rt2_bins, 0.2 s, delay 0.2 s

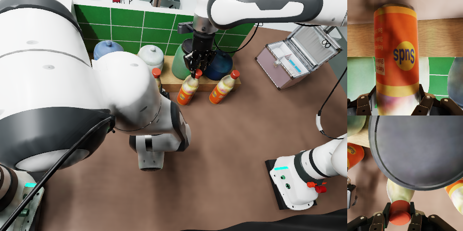R 377 -99 204, -33 -12 -94, 35 -94 0, 36. L 370 68 124, 99 -9 -9, 9 100 0, 65. Camera -121 199 815, 44 -25 -86, -10 -97 23

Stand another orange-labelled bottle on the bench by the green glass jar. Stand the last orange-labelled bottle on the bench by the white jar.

0 128 128 128 128 128 128 1 128 128 128 128 128 128 0
